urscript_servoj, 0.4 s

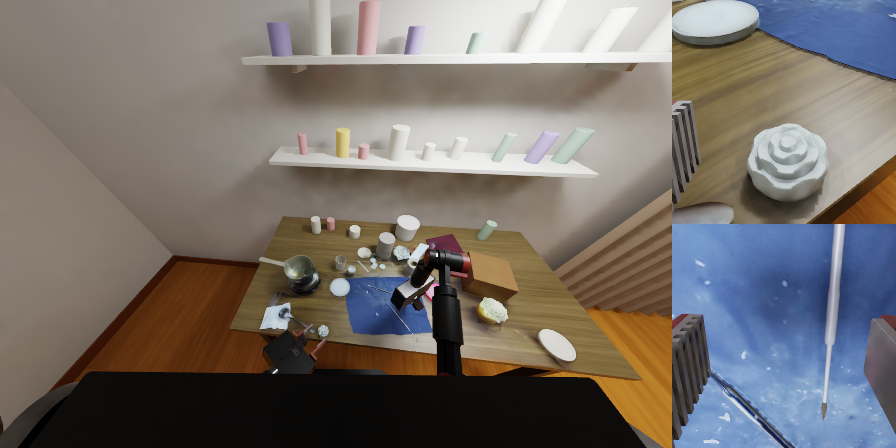R joints 120 -111 -73 -82 -27 106 135, 417 -250 68, 0 0 -100, -52 85 0, 48. L joints -47 -89 130 -103 27 0 0, 312 77 60, 69 -63 -35, -67 -74 0, 61. Torso joints 617. Base. Camera 106 -2 784, 73 2 -69, 1 -100 -1
servoj([2.0977, -1.9326, -1.2719, -1.4302, -0.4756, 1.8466, 2.3597]) # right
rq_move(81) # right
servoj([-0.8239, -1.5601, 2.2723, -1.7954, 0.4681, 0.0049, 0.0086]) # left
rq_move(34) # left
set_torso([0.617])
set_base([0.000, 0.000, 0.0000])

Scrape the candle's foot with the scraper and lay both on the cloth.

servoj([2.0711, -1.9385, -1.2725, -1.4106, -0.4756, 1.8033, 2.3754]) # right
rq_move(173) # right
servoj([-0.8543, -1.5804, 2.2564, -1.7301, 0.4592, -0.0280, 0.0086]) # left
rq_move(36) # left
set_base([0.000, 0.000, -0.0002])
